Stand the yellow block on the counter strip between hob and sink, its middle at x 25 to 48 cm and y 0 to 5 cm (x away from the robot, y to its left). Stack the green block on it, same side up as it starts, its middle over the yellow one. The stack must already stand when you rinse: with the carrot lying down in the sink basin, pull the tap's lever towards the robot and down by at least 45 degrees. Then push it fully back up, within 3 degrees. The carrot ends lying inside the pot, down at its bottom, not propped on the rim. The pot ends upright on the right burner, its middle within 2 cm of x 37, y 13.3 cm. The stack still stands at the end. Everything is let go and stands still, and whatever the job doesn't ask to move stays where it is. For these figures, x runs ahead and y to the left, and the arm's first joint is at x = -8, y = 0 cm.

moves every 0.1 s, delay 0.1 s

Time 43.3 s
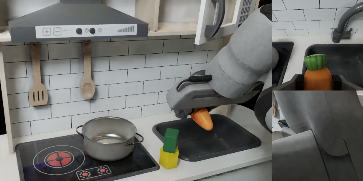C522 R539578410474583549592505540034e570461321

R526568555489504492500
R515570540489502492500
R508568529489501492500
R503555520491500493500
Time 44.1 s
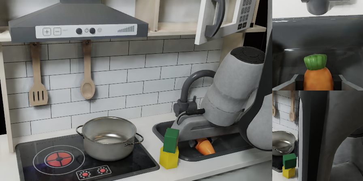C522 R548608424485593533593502536034e564474357

R502507506499501497500
R502503506
R501501507
R501500506
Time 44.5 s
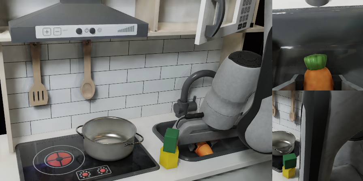C522 R548611424486594532593502536034e564475359

R501501506
R501500505
R500500504
R499500502
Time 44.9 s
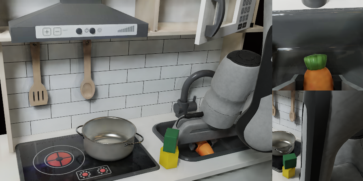C522 R548611425488594532594501535034e564475359

hold
hold
hold
hold
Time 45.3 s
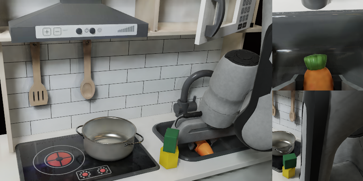C522 R548611426488594532594500535034e564475359

R500500499500500500528
R500500499500500500528
R500500499500500500519
hold
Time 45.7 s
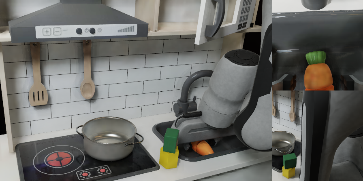C522 R548611426488594532594500535062e564475359

hold
hold
R502501499
R502501499
hold
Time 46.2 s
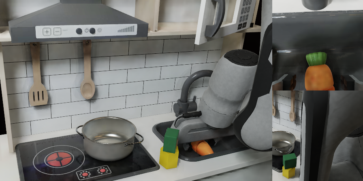C522 R548611426488594532594500535062e563475359

hold
hold
hold
R501486496502500502500
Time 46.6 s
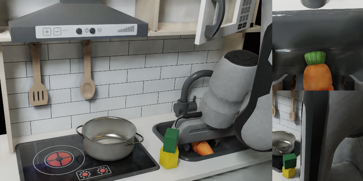C522 R548611426489594532594500535062e563475359

R502473492505500504500
R502466494506502507500
R503463497507504509500
R501466503508508513500
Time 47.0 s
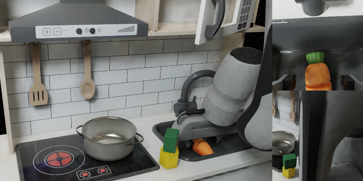C522 R548607425485593535594502534062e564474357

R501470509508511516500
R500471517509515519494
R499471523511517522494
R497471529511518521487
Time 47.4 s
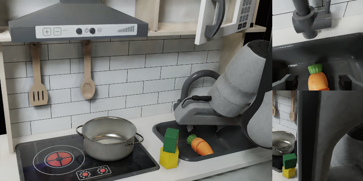C522 R549598429476586545596513525054e566472354

R496473532510518520487e511504506
R494478533509513515487e516505507
R493481534509509511487
R495487526507504507487
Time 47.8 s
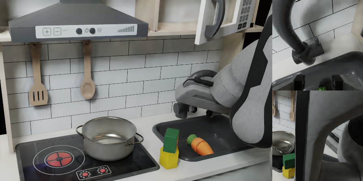C522 R548590438471576558595528511031e567473355

R497492517504501505493
R498496510502500503500
R498498507502499502500
R497498506
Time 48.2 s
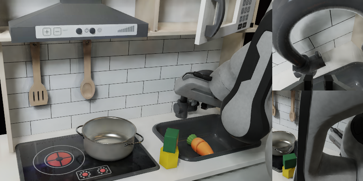C522 R548588442471573562595530509015e571473356

R496498506
R497498505
R499499504
R500500502
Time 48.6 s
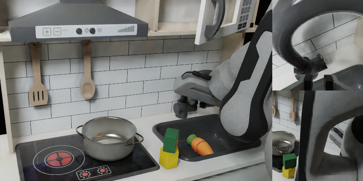C522 R547588443469572562594531511015e571474356

hold
hold
R499498499
R499498499
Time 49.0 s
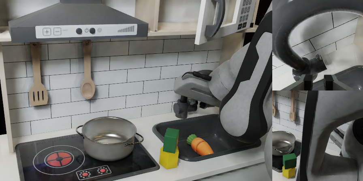C522 R547588444469572562594531511015e572474357

R499498499
R499498499
R499498499
R499498499
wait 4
R500498505501500500500
R500498510502500500500
R500498513503500500500
R500499515503501500500
R502501513
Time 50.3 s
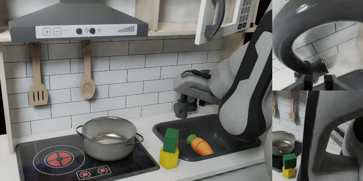C522 R546587445469570564594531512015e572474357

R502503513
R502504513
R502504514
R502505515
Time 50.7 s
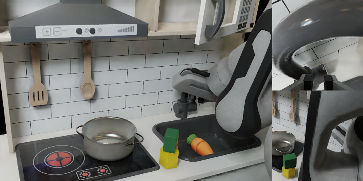C522 R546586447469569565594531513015e572475358

R501505513
R501506510e508506507
R501507507e507505506
R501508506
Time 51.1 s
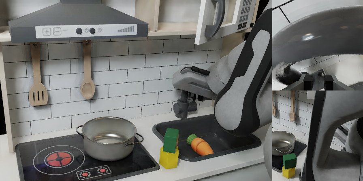C522 R546585449468568566594531513015e573475358

R501508505
R501508505
R501508504
R501506503
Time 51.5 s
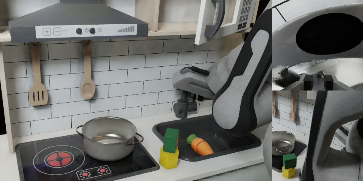C522 R547586450469568566594532512015e574476359

R500504502
R501502500
hold
hold
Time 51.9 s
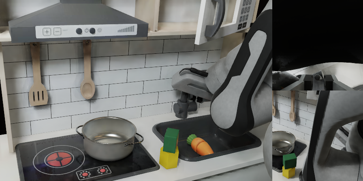C522 R546588451469569565594531511015e574477360

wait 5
R501499499500500500495
R500499499500500500495
R500499499500500500495
R501500499500500500495
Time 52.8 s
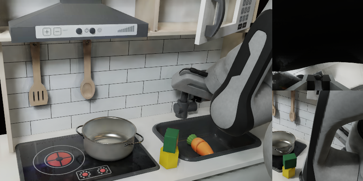C522 R546588451469569565594531512009e574477360

R501500499500500500495
R501500499500500500495
R504501493500500499508
R507502488
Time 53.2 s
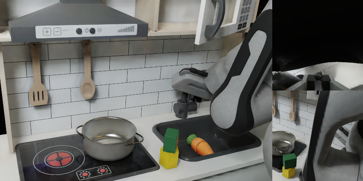C522 R546588451469569565594531512009e574477360

R509506483499499497500
R511510478498499495500
R512514478497498493500
R511516481496498492500
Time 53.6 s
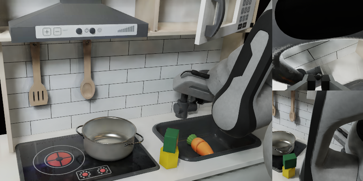C522 R548589448470571564595529513008e574476359

R508515486496498493500
R506509492498499495500
R505508494498499495500
R505509494498499494500
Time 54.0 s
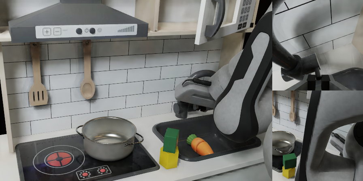C522 R549592445472574561596524515008e574476359

R505511493497499494500e498499499
R505512493497499493500e498500500
R505511494497499494500
R505508494498500496500
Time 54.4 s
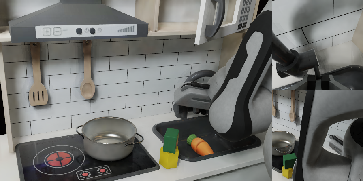C522 R549594444475576560597519516008e573476359

R504508494498500498500
R504508494497500498500
R504508494497500499500
R504508494497501499500
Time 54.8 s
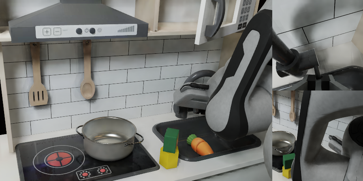C522 R549594444476576560597517517008e573476359

R504508494497501499500
R504508494497501499500
R504508494497501499500
R504508494497501499514
R504508494497501499510
R504506495498500499505
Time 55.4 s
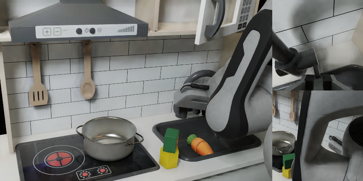C522 R550595444477578559597517516016e573476359

R501502498
hold
R498499502
R498499502
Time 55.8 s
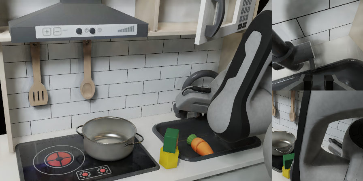C522 R551597442478579557597516516016e573476359

R498499502
R497503501
R496507501
R496507501501500500495
R496506501501500501495
R497503502501500501495
R499501502502500501495
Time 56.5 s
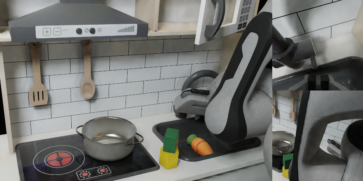C522 R550598442478579557597516516007e573476360

R499500503502500501495
R500500503
R500501502
R500501502
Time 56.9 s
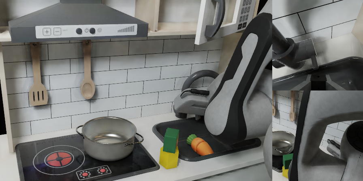C522 R550598442477578557597517516000e573477360

R498497507
R496494511501501501500
R495488512502501504500
R495484511502502506500
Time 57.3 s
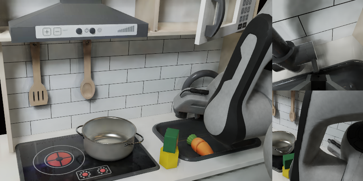C522 R550598444477578559597517516000e573477361

R494481510502502508500
R494477513503502509500
R494478515503502508500
R495482513502501506500
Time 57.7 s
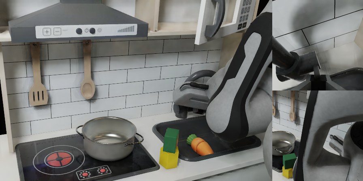C522 R548594446473575561596522516000e575477360

R495487510500501504500e512498495
R495490508500500503500e512499496
R496493507
R498496508
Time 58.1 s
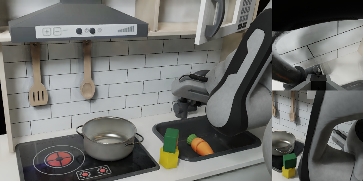C522 R547590449470572563595526516000e577477360

R498497507
R498497507
R498497507
R498497507
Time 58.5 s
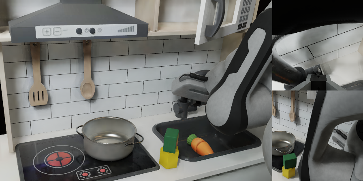C522 R547590449470572563595526515000e578477360

R498497507
R498497507
R498497507
R498497507
R502498491497500499500
R506500475496500498500
R508507458494495491500
R510513443492490484500
R510516438490485478540
R509517438489482475540
